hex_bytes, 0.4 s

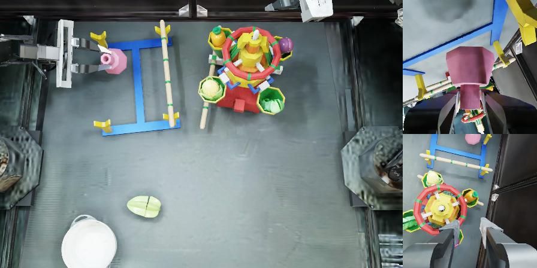R 123 577 409, -43 89 13, -21 -24 95, 25. L -223 800 398, 87 48 13, 6 -36 93, 24. Camera 908, 0 97 26, 100 0 0

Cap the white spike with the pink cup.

97B6187CC8707CA50E99E71E90784A6F37BEAB9FFF
